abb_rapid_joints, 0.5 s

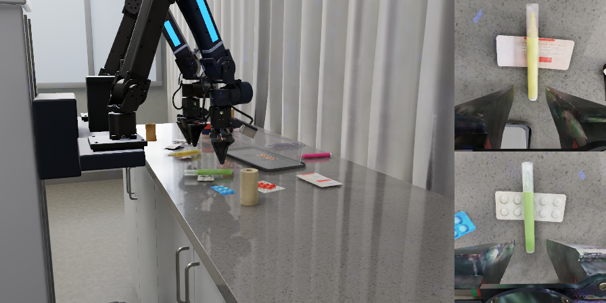R joints 18 111 48 -25 -1 32, 268 -162 50, 2 1 -100, 27 96 1, 44. L joints -27 115 52 -27 0 -38, 263 115 49, 1 -1 -100, -20 98 -1, 40. Camera -118 -1252 311, 34 92 -20, 94 -35 0
T_ROB_R: MoveAbsJ [18.2,111.0,47.7,-25.0,-1.3,32.3], vmax, fine, tool0;
T_ROB_R: g_MoveTo 44.2;
T_ROB_L: MoveAbsJ [-26.6,114.9,51.8,-27.1,-0.2,-38.0], vmax, fine, tool0;
T_ROB_L: g_MoveTo 40.2;

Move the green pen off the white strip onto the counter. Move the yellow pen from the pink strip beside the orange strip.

T_ROB_R: MoveAbsJ [18.3,111.6,47.9,-26.0,-1.3,32.6], vmax, fine, tool0;
T_ROB_R: g_MoveTo 43.6;
T_ROB_L: MoveAbsJ [-26.6,115.4,51.7,-27.7,-0.4,-37.6], vmax, fine, tool0;
T_ROB_L: g_MoveTo 39.7;
